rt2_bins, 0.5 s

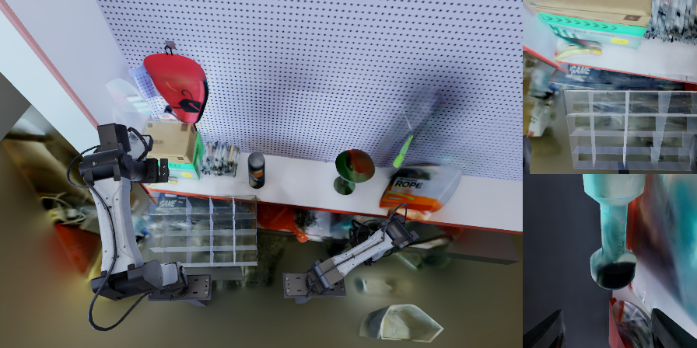R 292 -494 115, 90 12 -41, -42 4 -91, 54. L 272 280 651, 49 2 -87, 2 -100 -1, 98. Camera -155 -42 1314, 53 -1 -85, -2 -100 0

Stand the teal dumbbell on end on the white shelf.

0 160 116 100 127 119 133 115 128 128 128 128 128 128 0
